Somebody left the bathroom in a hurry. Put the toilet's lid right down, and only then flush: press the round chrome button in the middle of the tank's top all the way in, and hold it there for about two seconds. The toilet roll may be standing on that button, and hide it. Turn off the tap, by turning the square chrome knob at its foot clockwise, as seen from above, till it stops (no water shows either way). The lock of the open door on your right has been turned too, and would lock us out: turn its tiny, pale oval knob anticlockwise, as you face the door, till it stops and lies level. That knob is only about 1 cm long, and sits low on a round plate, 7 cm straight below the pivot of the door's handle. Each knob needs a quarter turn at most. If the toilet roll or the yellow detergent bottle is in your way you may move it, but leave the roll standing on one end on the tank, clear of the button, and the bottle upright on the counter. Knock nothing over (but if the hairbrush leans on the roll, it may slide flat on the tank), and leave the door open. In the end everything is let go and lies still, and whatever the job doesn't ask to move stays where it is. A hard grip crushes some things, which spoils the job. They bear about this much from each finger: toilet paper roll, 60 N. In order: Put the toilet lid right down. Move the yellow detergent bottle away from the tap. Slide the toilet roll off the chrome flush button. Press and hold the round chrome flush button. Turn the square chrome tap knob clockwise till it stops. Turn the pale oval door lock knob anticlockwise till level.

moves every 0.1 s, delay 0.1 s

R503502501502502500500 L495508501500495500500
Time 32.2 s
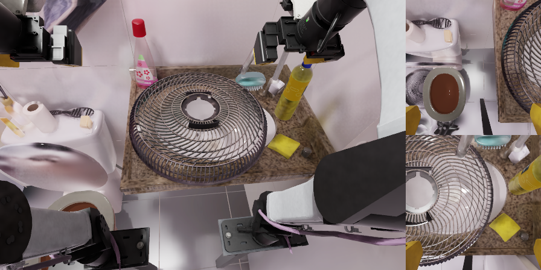C554 R548567347494589546599501511094 L427565335493587549599500513095

R505505503504503499500 L489517502499490499500
R508508504507505499500 L482527504499484499500
R512507504510507499500 L477530505500479499500
R511502504510507499500 L479520505502481500500
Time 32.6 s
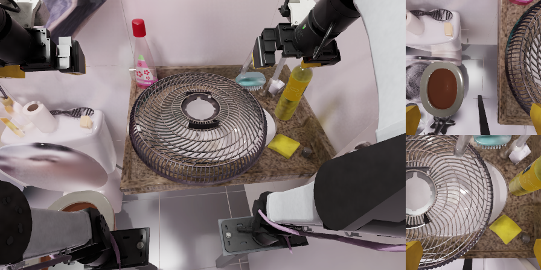C554 R549570348494588547600501510094 L425573336491589544598499521095

R512500507512508498500 L476519506504479500500
R512502509512508498500 L474520507504477501500
R511503507510507499500 L477518505503480500500
R512502507511508499500 L476521505503479500500
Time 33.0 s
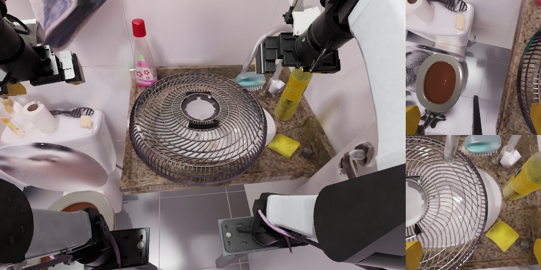C554 R551573348498584554600499504094 L420583337484590541592498539095

R513501509513508499500 L474524507503477500500
R511501507511508499500 L477524506501480500500
R513500508512508498500 L475526507500479500500
R513499510513509498500 L473527508501477500500
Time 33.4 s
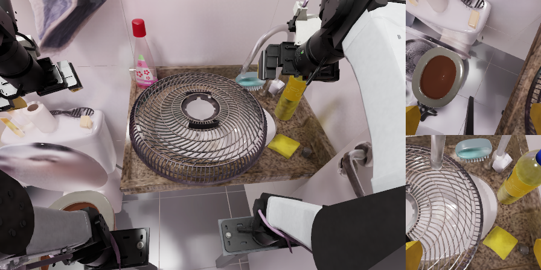C554 R554576349502579561600498498094 L414591338478590538584498555095

R512500508511508498500 L476524505501480500500
R513500508512508499500 L475528504500479500500
R515499509513509498500 L473529505501477500500
R513500507511508499500 L476524504501480500500
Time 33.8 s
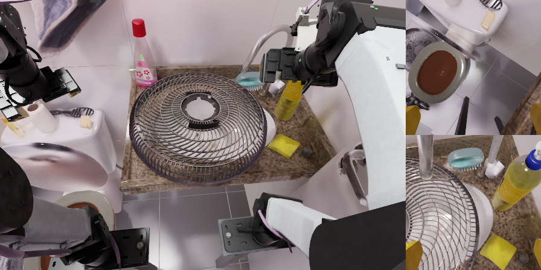C554 R556579351507574567600497492094 L409600340473591532572497569095

R513499508512508498500 L475528503500479500500
R514498509514508498500 L474529504500477500500
R513498507512508498500 L477524503500480501500
R514498508513508499500 L475529502499478500500
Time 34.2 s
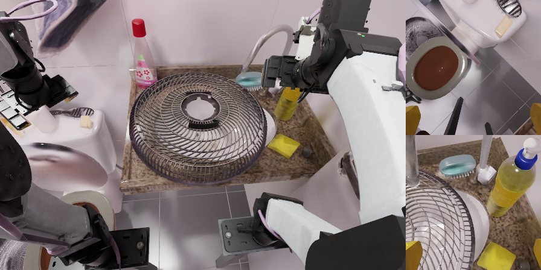C554 R559583352512569571599497486094 L403609342468591526558497582095

R515496510514509498500 L474530502499477500500
R513498508512508499500 L477525501499480500500
R513497508513508498500 L476529500499479500500
R515496509514509498500 L474528502499477501500
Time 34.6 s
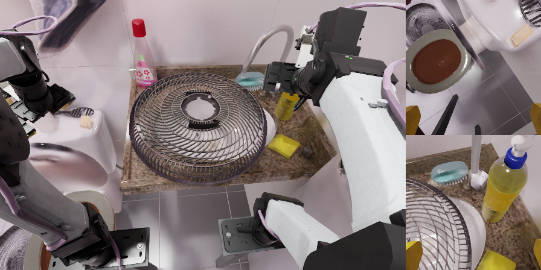C554 R562586353517563575598497480094 L397619343466592518542498591095

R513496507513508498500 L476523501499480501500
R514496507513509498500 L475526502499478501500
R515495508514509498500 L472524504500477502500
R514495507513508498500 L474518506501480502500
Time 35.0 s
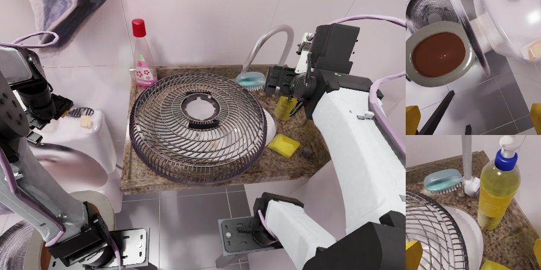C554 R564588355522557579597498474094 L392629343465593509524500597095

R514495507513508498500 L474524504500480502500
R514495508514508498500 L474527502499480501500
R514496508514508498500 L473529502499480501500
R514498509514508498500 L474534500499482501500
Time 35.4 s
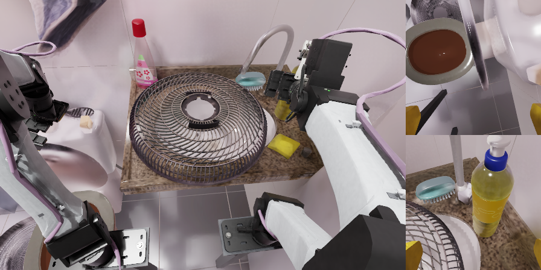C554 R567591356527552581595498470094 L387637345465594504509499600095

R513497510514508497500 L476536498499484502500
R514499511514508497500 L476537499499486502500
R511497509512507498500 L480527500499489502500
R510497510511506498500 L482524499499492502500
